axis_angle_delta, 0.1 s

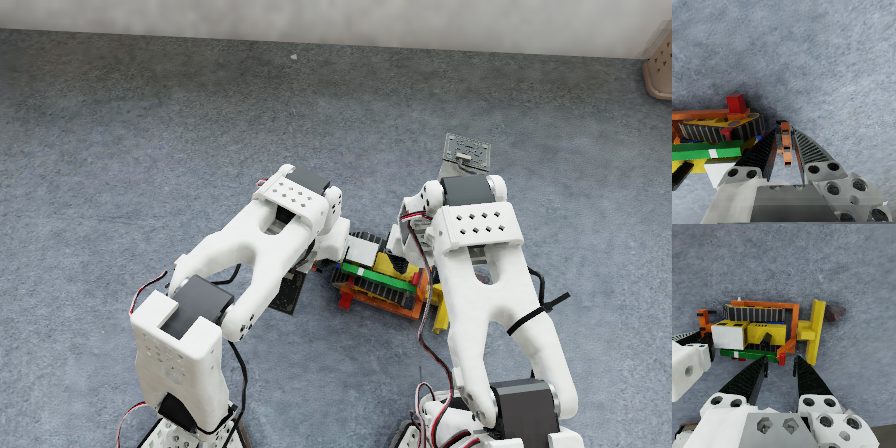R 161 -99 90, 0 0 -100, -27 -96 0, 16. L 197 25 30, 0 -1 -100, 29 96 0, 7. Camera -2 0 553, 41 -1 -91, 3 -100 3

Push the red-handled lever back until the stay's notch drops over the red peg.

right position: 0.0 0.0 -0.4; rotation: 0.15 -0.98 0.15 0.4; gripper: 1.7
left rotation: -0.13 -0.26 -0.96 0.1; gripper: 0.0
